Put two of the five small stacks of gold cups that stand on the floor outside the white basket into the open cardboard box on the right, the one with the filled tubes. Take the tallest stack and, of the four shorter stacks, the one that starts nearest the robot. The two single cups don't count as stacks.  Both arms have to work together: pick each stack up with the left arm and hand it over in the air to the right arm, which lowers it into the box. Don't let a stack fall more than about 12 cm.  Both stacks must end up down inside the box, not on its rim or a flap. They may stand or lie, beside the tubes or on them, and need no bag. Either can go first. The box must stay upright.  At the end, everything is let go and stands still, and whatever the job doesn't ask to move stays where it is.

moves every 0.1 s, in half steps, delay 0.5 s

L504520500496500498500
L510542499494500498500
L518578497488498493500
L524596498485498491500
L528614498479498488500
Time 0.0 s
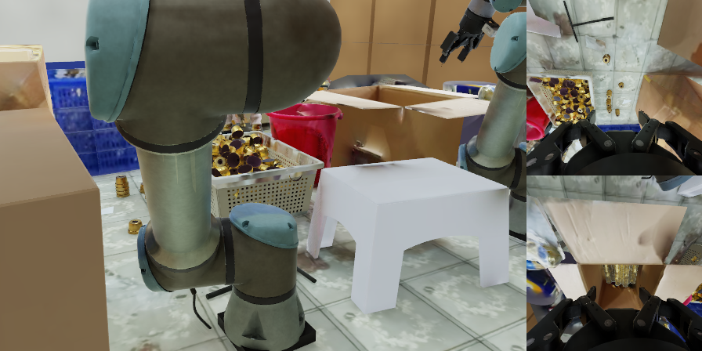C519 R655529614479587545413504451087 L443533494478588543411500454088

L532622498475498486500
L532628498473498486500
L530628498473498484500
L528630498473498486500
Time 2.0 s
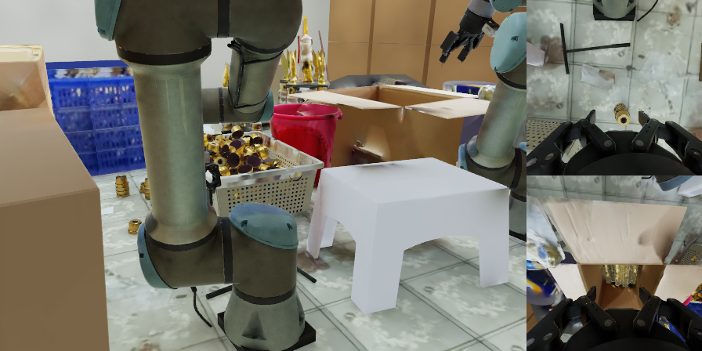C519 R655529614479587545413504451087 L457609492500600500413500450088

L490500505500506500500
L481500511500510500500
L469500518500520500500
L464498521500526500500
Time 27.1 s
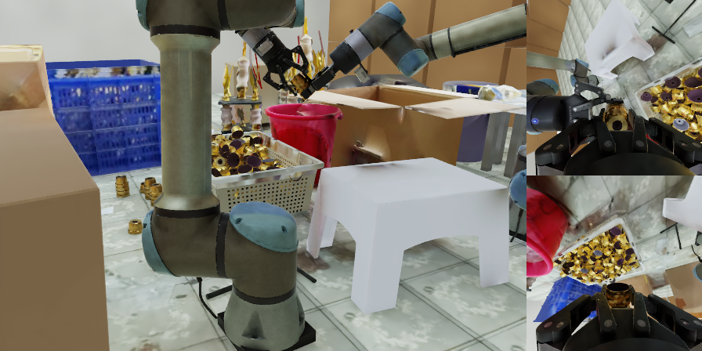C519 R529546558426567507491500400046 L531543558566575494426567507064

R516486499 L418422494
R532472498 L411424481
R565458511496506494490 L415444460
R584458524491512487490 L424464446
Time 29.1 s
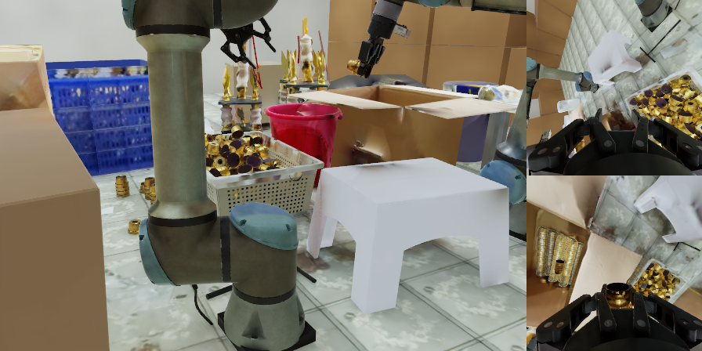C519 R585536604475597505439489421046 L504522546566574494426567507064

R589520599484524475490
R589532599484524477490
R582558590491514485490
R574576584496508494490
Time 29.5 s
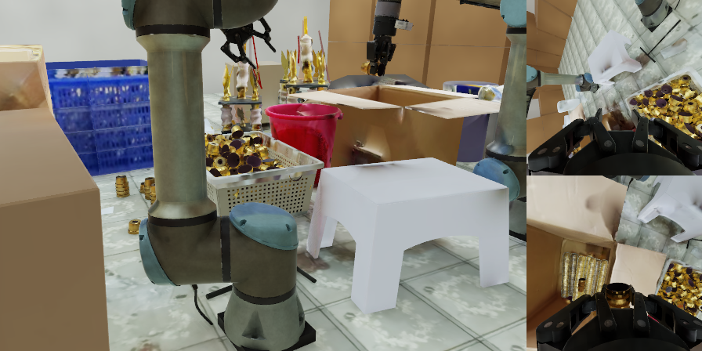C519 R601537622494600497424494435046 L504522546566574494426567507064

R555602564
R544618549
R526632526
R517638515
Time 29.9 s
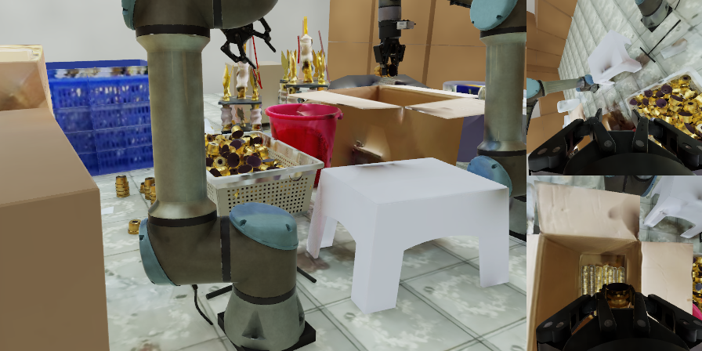C519 R617542640507599488415500447046 L504522546566574494426567507064

R506640504
R504640502
R502640500
R502640498
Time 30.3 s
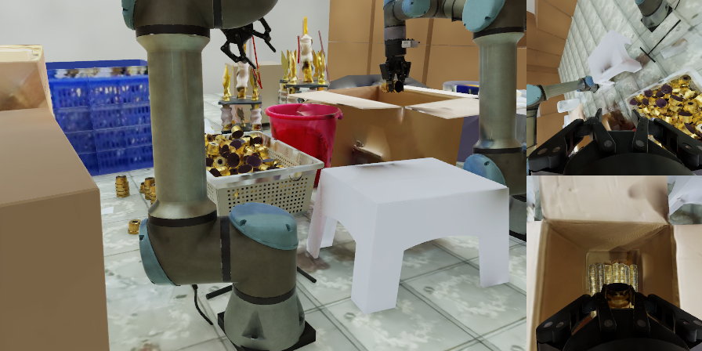C519 R625561650507599489415500447046 L504522546566574494426567507064

R500630498
R500620496
R500598498
R500584496
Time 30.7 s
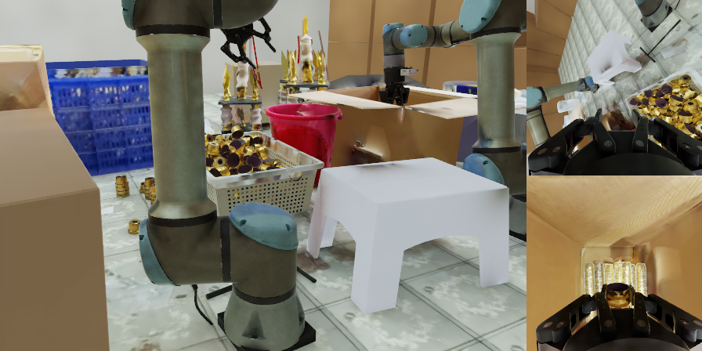C519 R626586650507599489415500447046 L504522546566574494426567507064

R500562498
R502550496
R502536496
R500528496
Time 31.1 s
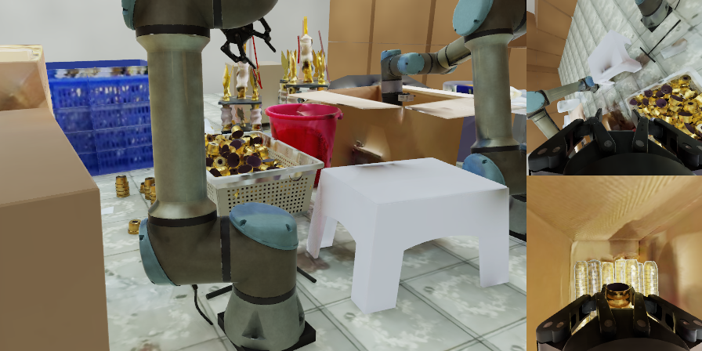C519 R626607650507599489415500447046 L504522546566574494426567507064

R500518498
R500510498
R500506496
R500504496
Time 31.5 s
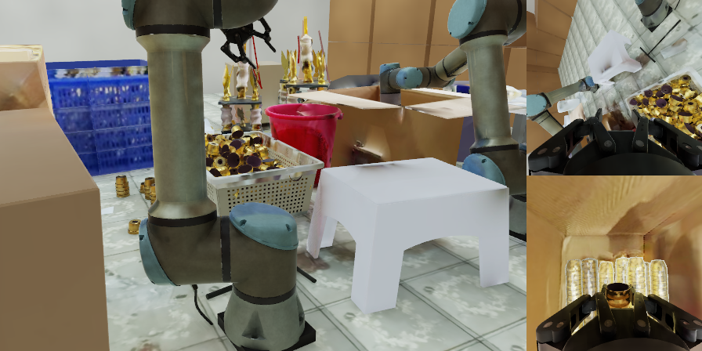C519 R626616650507599489415500447046 L504522546566574494426567507064

R500504496
R500504498
R500504498
R500504498
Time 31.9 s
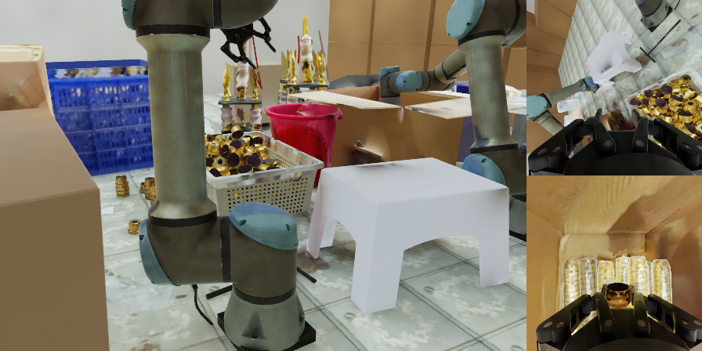C519 R626618650507599488415500447046 L504522546566574494426567507064

R500504498
R500504498
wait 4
R500500498498500500540
R500498498500500500540
R500498500500500500540
R500496502502500500533
R500476502500500500520
R500456502500500500508
R500422502
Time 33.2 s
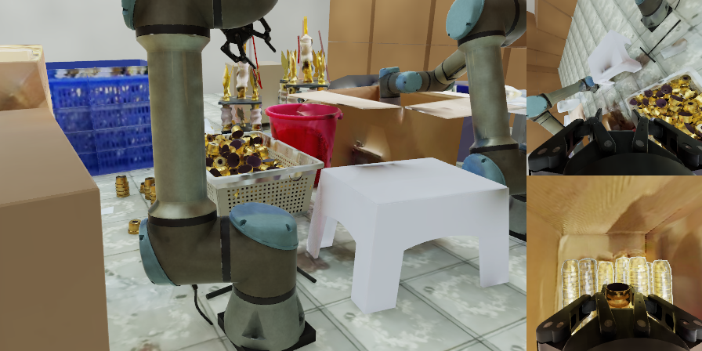C519 R626618650507599487415500447054 L504522546566574494426567507064

R500404502
R498384504
R498378504
R498372502
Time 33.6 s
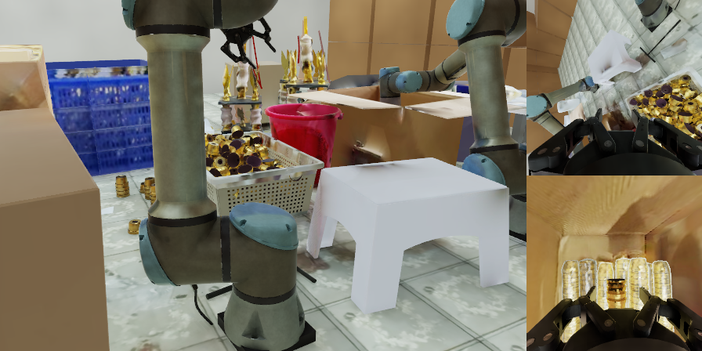C519 R626614650508599487415500447087 L504522546566574494426567507064

R500370500
R500372500
R500372502
R500372502
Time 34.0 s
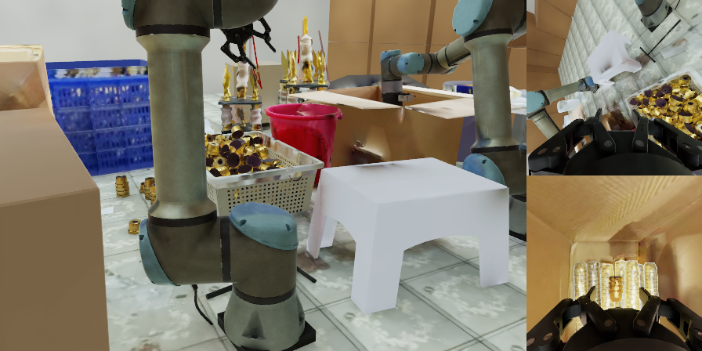C519 R626597650508599487415500447087 L504522546566574494426567507064

R498372502
R500380500
R500390500
R500414500
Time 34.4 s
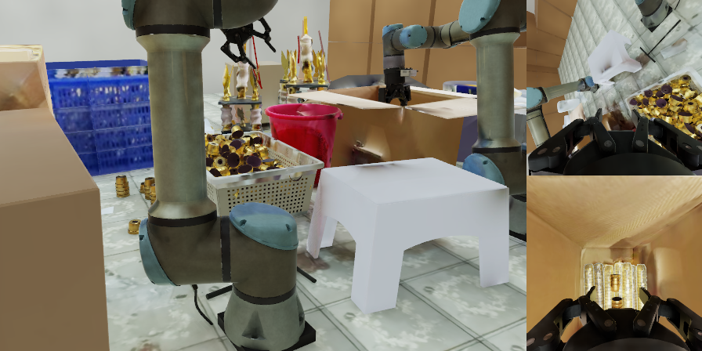C519 R626575650508599487415500447087 L504522546566574494426567507064

R498430502
R498464502
R500482502
hold
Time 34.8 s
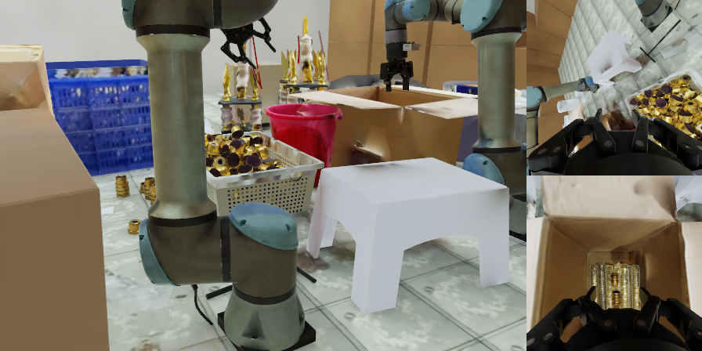C519 R626554650508599488415500447087 L504522546566574494426567507064

hold
hold
hold
hold
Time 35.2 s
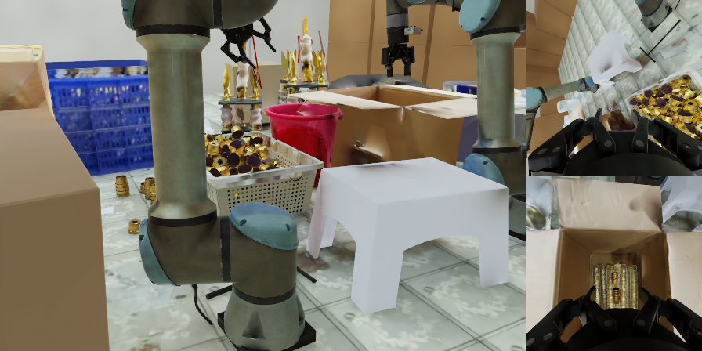C519 R626545650508599488415500447087 L504522546566574494426567507064

hold
hold
hold
hold
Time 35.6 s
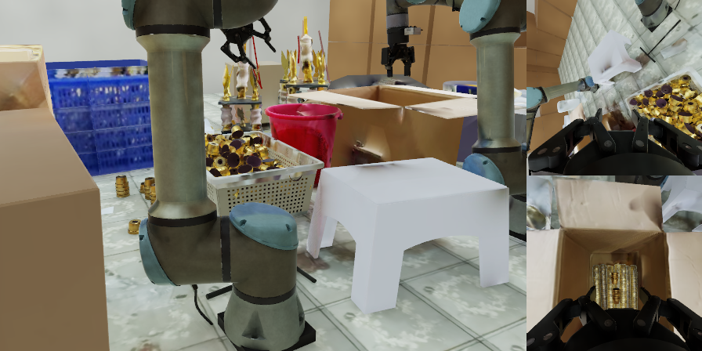C519 R626545650508599488415500447087 L504522546566574494426567507064

hold
hold
hold
hold
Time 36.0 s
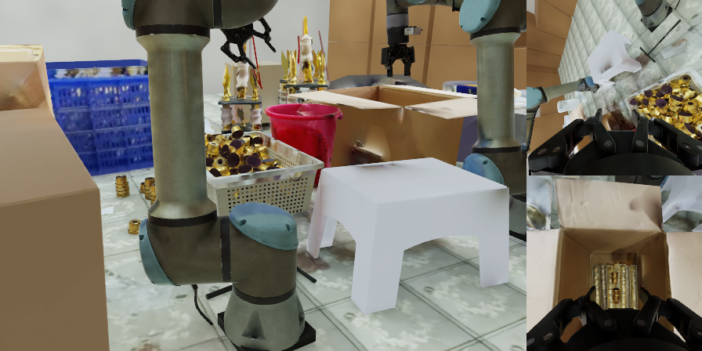C519 R626545650507599488415500447087 L504522546566574494426567507064

done
